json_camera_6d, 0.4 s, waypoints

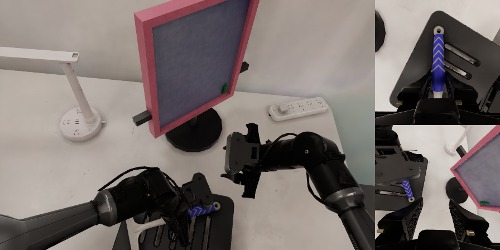R 98 89 627, -55 19 81, 13 -94 31, 60. L -15 233 668, 20 50 84, 33 77 -54, 29. Camera 805, 4 -58 -81
{"right": {"position": [0.098, 0.089, 0.627], "rotation": [-0.825, -0.275, -0.494, 0.129, -0.942, 0.310], "gripper": 0.060}, "left": {"position": [-0.015, 0.233, 0.668], "rotation": [0.922, -0.387, 0.014, 0.333, 0.775, -0.538], "gripper": 0.029}}

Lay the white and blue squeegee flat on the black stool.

{"right": {"position": [0.098, 0.089, 0.627], "rotation": [-0.824, -0.275, -0.494, 0.129, -0.942, 0.310], "gripper": 0.060}, "left": {"position": [-0.022, 0.223, 0.658], "rotation": [0.770, -0.617, 0.164, 0.614, 0.646, -0.453], "gripper": 0.000}}
